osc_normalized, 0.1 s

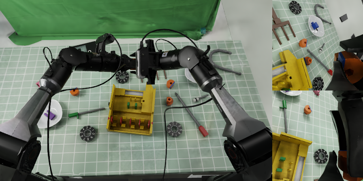R 385 4 277, 31 72 -62, 88 4 48, 53. L 383 11 282, 30 -81 -51, -37 -59 72, 30. Camera -1 -1 860, 44 0 -90, 0 -100 0

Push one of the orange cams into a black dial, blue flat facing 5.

[-0.016, -0.027, 0.021, 0.000, 0.000, 0.000, -0.06, 0.000, 0.000, 0.000, 0.000, 0.000, 0.000, 1.00]
